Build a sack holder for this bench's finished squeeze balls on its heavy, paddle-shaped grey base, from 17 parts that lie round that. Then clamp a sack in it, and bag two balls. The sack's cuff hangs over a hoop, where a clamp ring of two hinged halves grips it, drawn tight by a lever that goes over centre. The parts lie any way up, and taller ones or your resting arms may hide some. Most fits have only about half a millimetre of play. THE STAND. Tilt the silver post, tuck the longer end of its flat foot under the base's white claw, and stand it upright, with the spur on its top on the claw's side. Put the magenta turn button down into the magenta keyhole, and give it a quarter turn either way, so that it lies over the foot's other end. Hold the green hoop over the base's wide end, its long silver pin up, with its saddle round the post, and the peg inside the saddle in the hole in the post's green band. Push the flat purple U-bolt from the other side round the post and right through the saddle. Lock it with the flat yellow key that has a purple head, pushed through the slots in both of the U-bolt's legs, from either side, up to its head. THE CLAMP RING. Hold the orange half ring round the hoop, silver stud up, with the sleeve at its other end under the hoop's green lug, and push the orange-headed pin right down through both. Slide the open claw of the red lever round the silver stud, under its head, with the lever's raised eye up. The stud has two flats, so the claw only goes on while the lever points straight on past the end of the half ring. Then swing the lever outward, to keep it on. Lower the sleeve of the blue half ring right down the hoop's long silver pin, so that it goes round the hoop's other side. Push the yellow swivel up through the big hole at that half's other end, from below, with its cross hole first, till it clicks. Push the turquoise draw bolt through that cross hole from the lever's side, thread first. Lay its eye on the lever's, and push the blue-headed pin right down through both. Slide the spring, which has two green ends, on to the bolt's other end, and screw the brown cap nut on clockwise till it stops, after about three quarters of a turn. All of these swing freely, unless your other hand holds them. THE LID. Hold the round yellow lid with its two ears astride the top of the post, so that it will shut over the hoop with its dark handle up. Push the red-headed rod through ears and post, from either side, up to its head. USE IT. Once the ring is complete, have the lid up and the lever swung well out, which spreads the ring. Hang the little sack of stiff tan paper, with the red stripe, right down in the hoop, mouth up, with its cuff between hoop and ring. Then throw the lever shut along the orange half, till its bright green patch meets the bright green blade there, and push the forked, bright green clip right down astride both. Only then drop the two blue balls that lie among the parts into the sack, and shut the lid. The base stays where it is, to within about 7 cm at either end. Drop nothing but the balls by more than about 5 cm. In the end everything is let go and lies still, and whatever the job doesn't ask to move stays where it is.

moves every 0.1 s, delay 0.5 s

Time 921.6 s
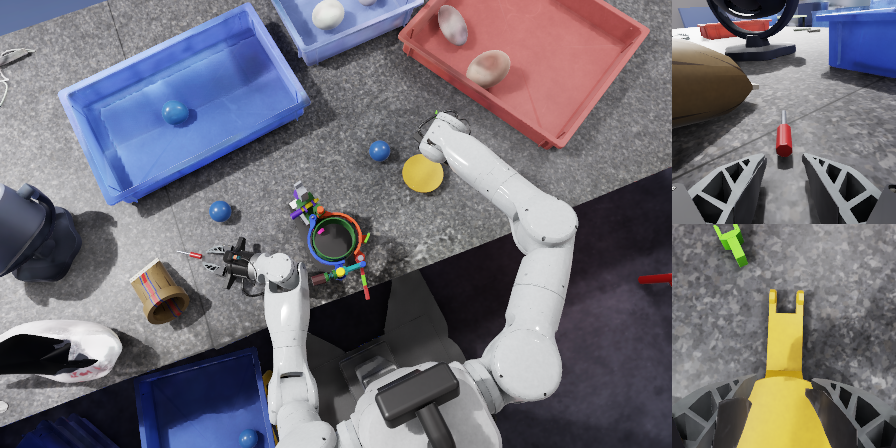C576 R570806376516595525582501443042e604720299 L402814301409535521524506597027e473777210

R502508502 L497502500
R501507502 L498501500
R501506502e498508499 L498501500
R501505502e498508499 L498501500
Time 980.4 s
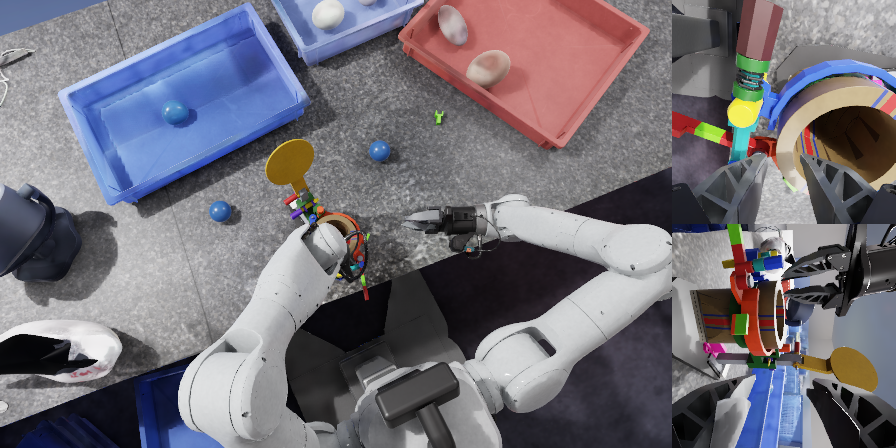C576 R539763316401512500488401505044e633692277 L502767295521596516445498584023e465653228

R507502503500500498500 L498496500
R508502503
R507502503500500498500
R506502503
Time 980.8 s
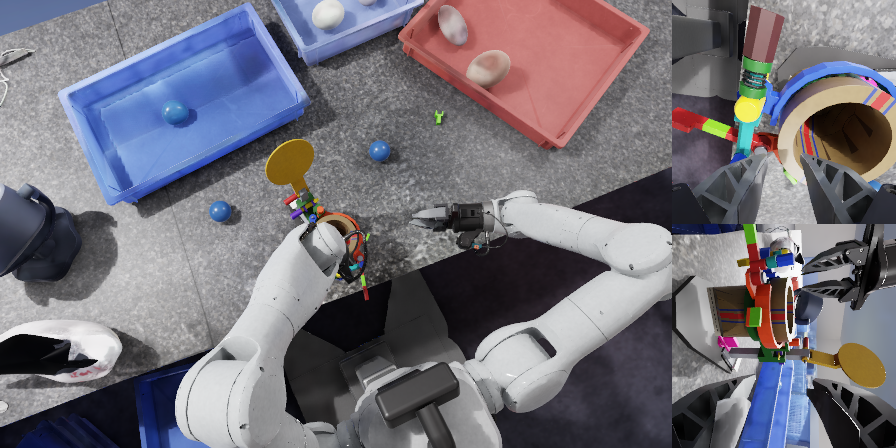C576 R545765318402518500482402506044e632689277 L502764294521596516445498584023e464652226

R505502503500500498500
R505502502
R505501502
R505501502500500499500
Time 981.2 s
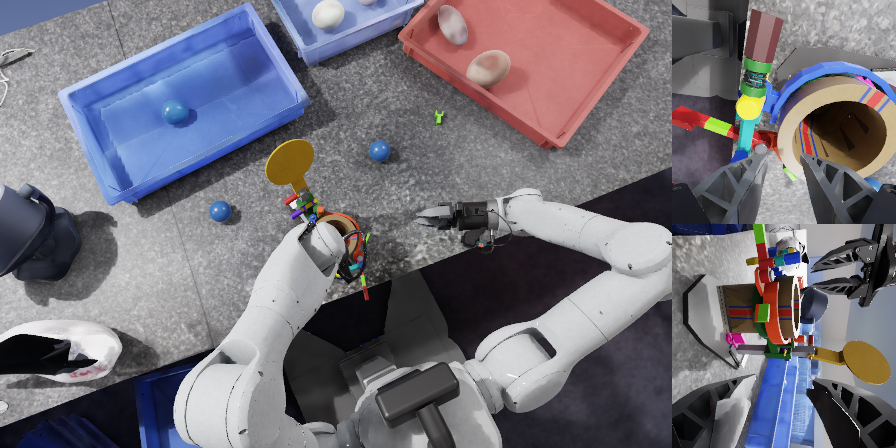C576 R547766318402520500480402506044e632689277 L502763294521596516445498584023e464651225

R504501502
R504501501500500498500
R504501501
R504501502
